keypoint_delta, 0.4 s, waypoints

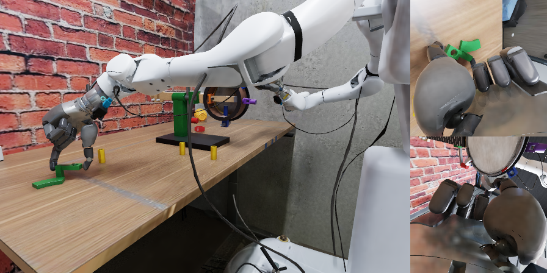R 211 -12 974, -80 31 -51, 49 82 -28, 10, tips -59 -153 225, -58 -171 225, -30 -140 134, -6 -137 139, 10 -146 127. L -350 201 562, 3 86 -50, -100 0 -6, 67, tips -69 132 220, -68 213 220, -28 153 120, -7 157 116, 12 161 110. Camera 242, 0 22 98, 100 0 0

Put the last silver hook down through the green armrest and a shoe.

R500500500505508497495491503t500500500i500500500m500500500 L500502501554501504447500497t503506500i502496500m500500500r500500500
